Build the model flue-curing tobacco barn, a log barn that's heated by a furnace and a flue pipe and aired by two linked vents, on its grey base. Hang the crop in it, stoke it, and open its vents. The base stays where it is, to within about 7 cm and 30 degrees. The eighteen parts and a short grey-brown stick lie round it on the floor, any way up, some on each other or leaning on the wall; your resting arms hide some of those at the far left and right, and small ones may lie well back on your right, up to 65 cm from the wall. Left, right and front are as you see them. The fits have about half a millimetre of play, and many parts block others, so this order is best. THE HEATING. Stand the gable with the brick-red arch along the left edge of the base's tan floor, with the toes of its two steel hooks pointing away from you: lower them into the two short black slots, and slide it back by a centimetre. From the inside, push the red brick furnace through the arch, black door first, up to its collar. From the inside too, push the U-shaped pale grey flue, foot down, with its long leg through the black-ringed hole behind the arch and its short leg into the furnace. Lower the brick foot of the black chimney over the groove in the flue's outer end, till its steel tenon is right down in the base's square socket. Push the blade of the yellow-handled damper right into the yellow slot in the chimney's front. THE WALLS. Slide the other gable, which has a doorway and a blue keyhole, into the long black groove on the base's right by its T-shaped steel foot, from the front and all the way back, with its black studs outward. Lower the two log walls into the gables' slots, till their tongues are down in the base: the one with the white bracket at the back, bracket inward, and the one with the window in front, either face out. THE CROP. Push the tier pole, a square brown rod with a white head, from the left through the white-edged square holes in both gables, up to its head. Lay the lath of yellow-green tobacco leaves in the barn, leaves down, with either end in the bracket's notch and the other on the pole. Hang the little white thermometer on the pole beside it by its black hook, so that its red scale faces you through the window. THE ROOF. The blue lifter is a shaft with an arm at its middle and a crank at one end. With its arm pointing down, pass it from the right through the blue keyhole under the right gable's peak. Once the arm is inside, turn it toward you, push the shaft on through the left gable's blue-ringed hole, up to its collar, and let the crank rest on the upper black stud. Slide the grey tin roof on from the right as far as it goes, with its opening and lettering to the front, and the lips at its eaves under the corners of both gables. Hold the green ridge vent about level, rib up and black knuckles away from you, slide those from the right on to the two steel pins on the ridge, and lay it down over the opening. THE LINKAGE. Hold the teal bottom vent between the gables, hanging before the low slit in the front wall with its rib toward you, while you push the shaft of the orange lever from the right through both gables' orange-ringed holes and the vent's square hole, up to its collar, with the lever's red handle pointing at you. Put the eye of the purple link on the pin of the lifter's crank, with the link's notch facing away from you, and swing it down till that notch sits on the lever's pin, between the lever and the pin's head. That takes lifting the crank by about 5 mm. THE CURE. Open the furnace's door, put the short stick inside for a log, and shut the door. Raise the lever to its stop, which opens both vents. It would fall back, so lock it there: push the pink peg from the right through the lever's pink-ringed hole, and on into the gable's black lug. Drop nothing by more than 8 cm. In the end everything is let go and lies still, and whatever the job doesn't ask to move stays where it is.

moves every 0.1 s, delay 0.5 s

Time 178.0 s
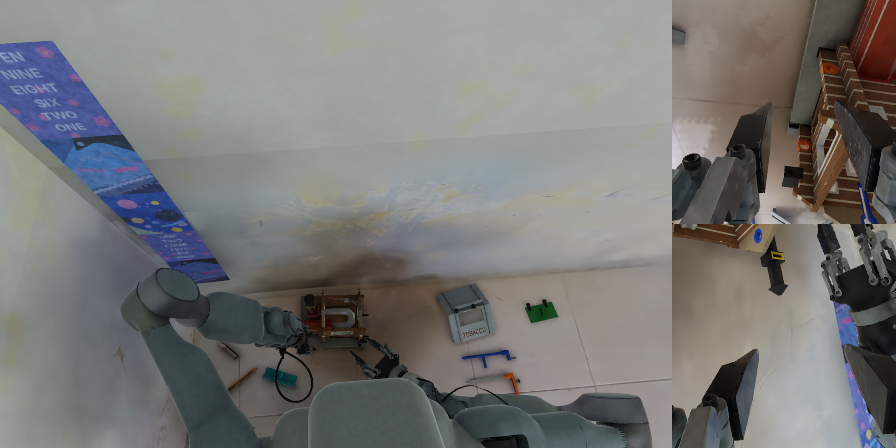C566 R510817302431538561430485430056e642745248 L477859306529596501479505598037e406711303

L468502478496493509500
L480501485498495505500
L480501486498495506500
L473501481496494508500
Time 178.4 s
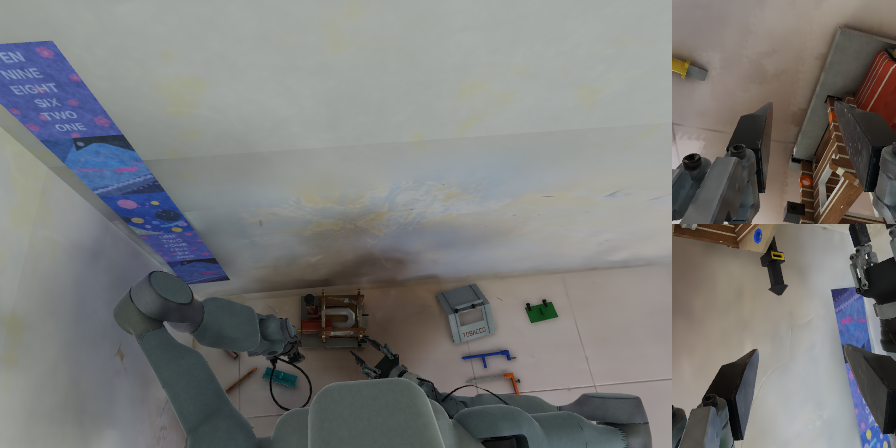C566 R510817302431538561430485430056e642745248 L467860300519598500471506596037e403710301

L469502477496493508500
L479501485497495506500
L480502484497496506500e502498502
L474504482497494507500e503498503
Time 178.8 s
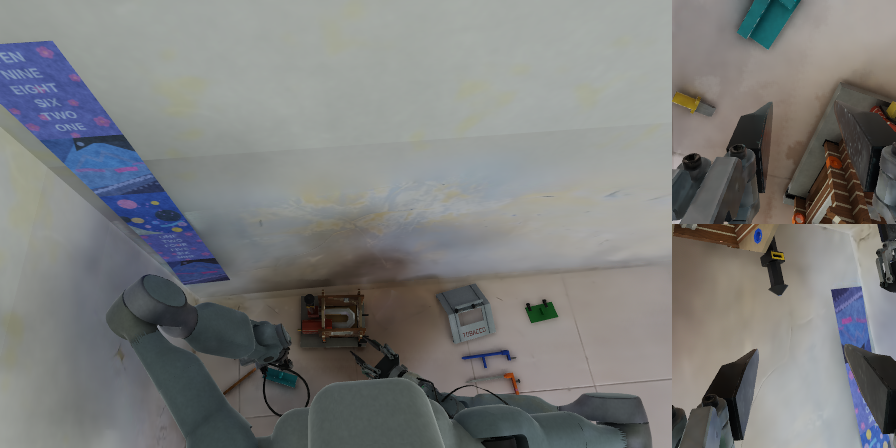C566 R510817302431538561430485430056e642745248 L456861294509600498462505592037e401710299

L467505478496493508500
L478502487498496505500
L478506489498497505500
L472509486498496506500e504503503
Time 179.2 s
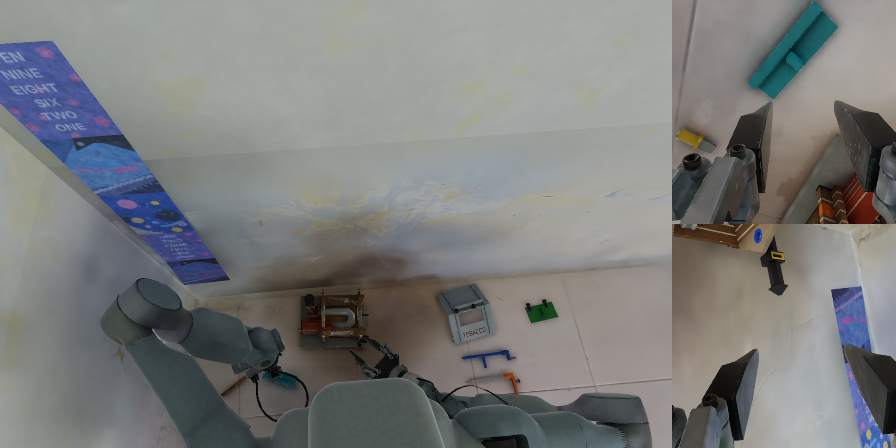C566 R510817302431538561430485430056e642745248 L446862288499600494454505589037e399710298

L465512483497495507500e504504503
L476507488498497504500
L477510491499497503500
L472514490498497504500
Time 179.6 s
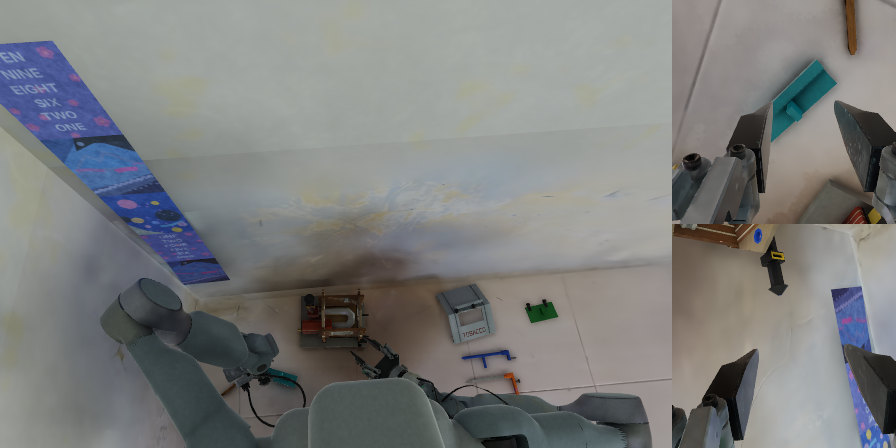C566 R510817302431538561430485430056e642745248 L437864282492599490448504585037e399710298

L466518488498497504500e500511500
L478512493499498503500
L477512492499498503500
L473515492499498503500
